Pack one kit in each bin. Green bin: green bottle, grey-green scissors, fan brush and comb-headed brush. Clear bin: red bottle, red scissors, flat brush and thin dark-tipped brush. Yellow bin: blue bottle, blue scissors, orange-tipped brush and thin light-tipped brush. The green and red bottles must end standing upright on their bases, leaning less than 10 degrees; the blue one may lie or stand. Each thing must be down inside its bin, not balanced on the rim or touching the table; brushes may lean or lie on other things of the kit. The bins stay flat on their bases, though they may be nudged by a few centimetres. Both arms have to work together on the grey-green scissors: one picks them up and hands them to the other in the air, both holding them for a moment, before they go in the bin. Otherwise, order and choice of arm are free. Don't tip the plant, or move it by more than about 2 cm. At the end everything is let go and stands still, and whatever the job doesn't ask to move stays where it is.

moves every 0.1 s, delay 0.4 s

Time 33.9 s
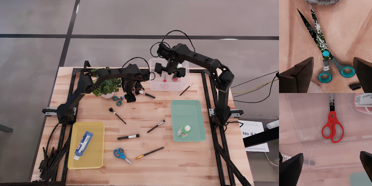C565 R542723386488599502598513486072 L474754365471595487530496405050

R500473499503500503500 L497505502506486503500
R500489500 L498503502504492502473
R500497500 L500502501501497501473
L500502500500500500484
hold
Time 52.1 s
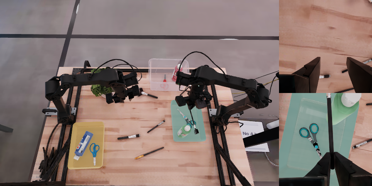C565 R568721327511591461403501476004 L483723344522597493592481535034

R499538501 L528523539487460499500
R499525501 L527532538487461498500
R499512501500500500517 L517532524492475499500
R499504501500500500517 L508526510497490500500
R499499501500501500514 L503514502
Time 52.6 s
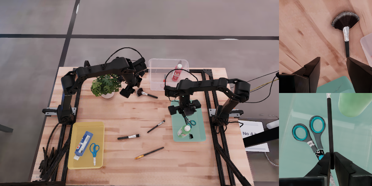C565 R568751327516590459403506476004 L498729363529596494542493591034

R498499501 L501505501
hold
hold
hold
hold
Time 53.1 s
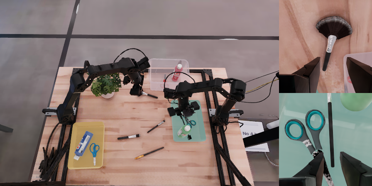C565 R568754327516589458403506476020 L502740369530595494520500598034

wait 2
R500489500 L502506500
R501478499 L505512499
R501458499 L510527497
R501444499 L514537497
R501454500 L513537497
R501470500 L511530498
R501487500 L508520499
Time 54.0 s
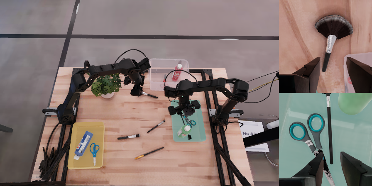C565 R567745327515590459403506476020 L505744369531595494521500598034

R500496500 L505514500
L503506500500500499466
L501502500500500500466
L500501500500500500480
L500500500500500500487
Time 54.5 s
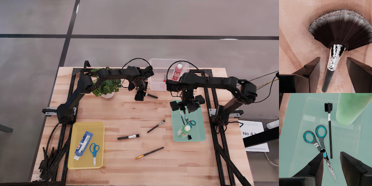C565 R567731327516590459403506477020 L509758368531595493521500598034

L500500500500500500487
L500500500500499500487
hold
hold
hold
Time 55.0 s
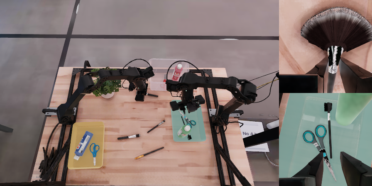C565 R567731327515590459403506477020 L510758368531595493521500598014

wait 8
L496489502
L492478505500499500490
L487454507502500499490
L482437508503500498490
L487433500512514492490
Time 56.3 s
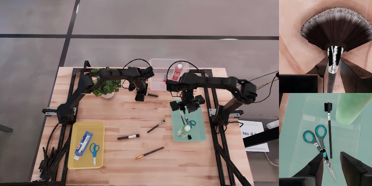C565 R567731327515590459403506477020 L509757368531595493520500598014

L492440491521526488490
L500457483527534486490
L504468480528534486490
R498498499503504502500 L507479479529533488490
R495496500505509503500 L508482478530533488490
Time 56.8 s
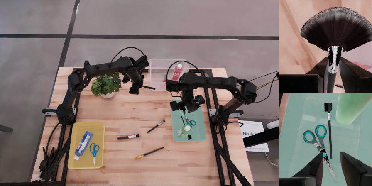C565 R567731327515590459403506477020 L503730369540592501536483592014

R489492500508521507505 L509487477532531488490
R484490501510530511505 L510488476533530487490
R480488500507537514508 L511490475535528488490
R480487501504539516505 L512491475536527488490
R480485501499538518507 L512492474537525487490
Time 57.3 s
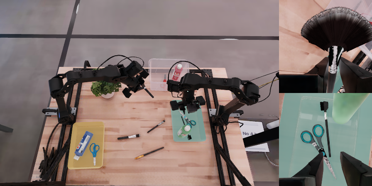C565 R566729327506593463401503490022 L505720359564576513567437539014

R480485500495537519505 L512492473538523486490
R481486500490536519507 L512493473539520486490
R481486499487535521500 L513492473540518486490
R480485500482532522500 L512492472541515485490
R479485500479529523500 L512493471542512484490
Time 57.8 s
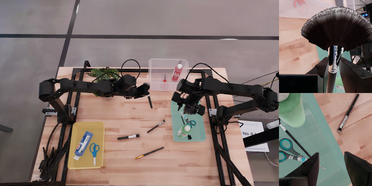C565 R556723327461590480418476552033 L512717348586549516551423462014

R478486499476526523500 L512493470542509483490
R477487498474524523500 L512492470541506483490
R473490498473518522500 L509493477532503486490
R469493498473514521500 L506495484523501490490
R464503496484505512500 L503499493510500495490
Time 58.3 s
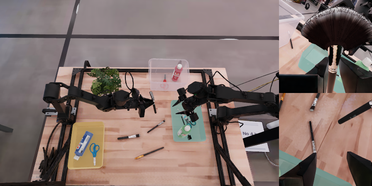C565 R545717327423563489469479593037 L519713334598512514517463409014

R461511494494499505500 L501499497504500498490
R469510496501497501500
R479507497
R490503499500499500462
R497501499500500500462
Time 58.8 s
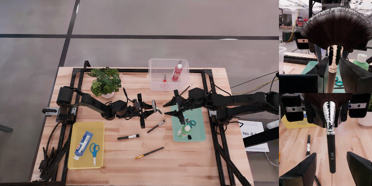C565 R529717325408537489491506599037 L522710327599493511510495401014

R500500500500500500475
R500500500500500500489
R500500500500500500489
R500500500500500500489
hold
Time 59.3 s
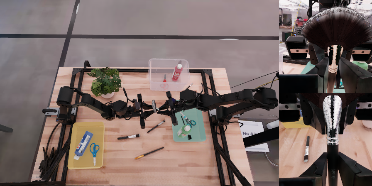C565 R524719325408537488490506599011 L522710327599493510510495401014

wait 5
L500500500500500500516
L500500501500500500516
L500500500500500500513
hold
hold
hold
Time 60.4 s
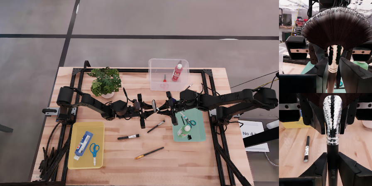C565 R524719325408537488489506599011 L522710327599493511510495401027

hold
R511496501 L490502499
R522492503500502500490 L480503498
R538497506504502492490 L470511485496504509500
R550504507508502485490 L466517474492507518500
R555517508513498475490 L476522467489507524500
R554524508515495470490 L488524464489506527500
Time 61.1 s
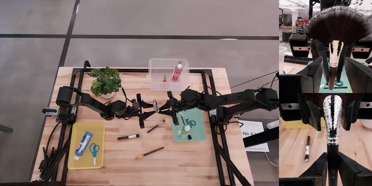C565 R528717325408537489490506599011 L519710327599493511510495401028

R555533509516490463490 L495521463490504528500
R557538509515487459490 L496522464492503529500
R556546508511484458490 L497522462493502530500
R555551508507483459490 L499522461494500531500
R539555506503487471490 L499523460497498532500
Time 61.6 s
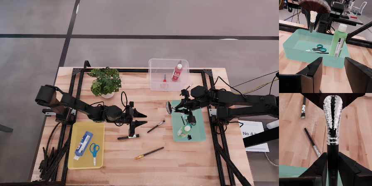C565 R554726329433574495483491598011 L508720311594533499506481402028

R523556504500492483490 L499523460499496531500
R509543502500497493490 L498523461501495530500
R503528500 L497523462503494530500
R500513500500500500517 L497520466505494526500
R500504500500500500517 L498517470506493522500
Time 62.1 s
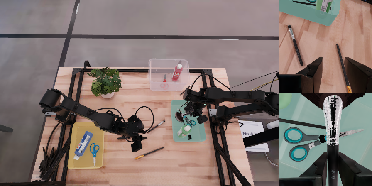C565 R576751332485599494455498590011 L507730292565576496518480404028

R499500500500500500514 L499512480505495515500
L499507488503497509500
L500503495501499504500
L500501498
hold
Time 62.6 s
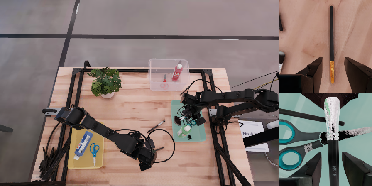C565 R577758332487599494454499589027 L506739276528596508534498406028

hold
hold
hold
hold
hold
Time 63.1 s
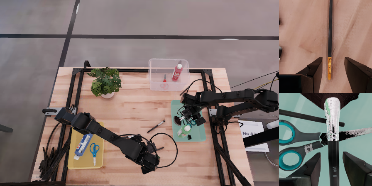C565 R577758332487599494454499589027 L506739275525596510535500406028

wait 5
R500486500 L502507501
R501472500 L503513501
R501449500 L506528503
R501433500 L509539503
R501443500 L509538503500501500500
R502463499 L508531502
R500484499 L505520502
R500494500 L503515501
L501508501500501500472
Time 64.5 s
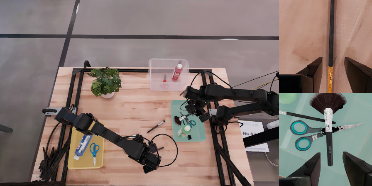C565 R577734332487599494455499589027 L509753276525596510535500406028

L500503500500501500472
L500500500501500500484
L500499499500500500494
L500500501500500500494
L500501501500500500494
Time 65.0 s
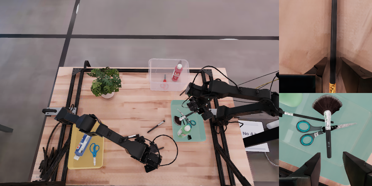C565 R577730332487599494455499589027 L511759277525596509534500406007

hold
hold
hold
hold
hold
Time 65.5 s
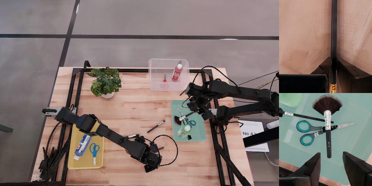C565 R577730332487599494455499589027 L511759277525596509534500406007

hold
R498491500 L499490500
R497483499 L499480500
R475482492500495499500 L485464502498494501494
R454485484500490497500 L471454504497488501494
R441495480501490496500 L451461506496479502494
R439504481502493495500 L438472507495474503494
R439512481503497495500 L431483508495471503494
R439515481503498496500 L431486508495471503494
R446524483503500497500 L430489509496472502494
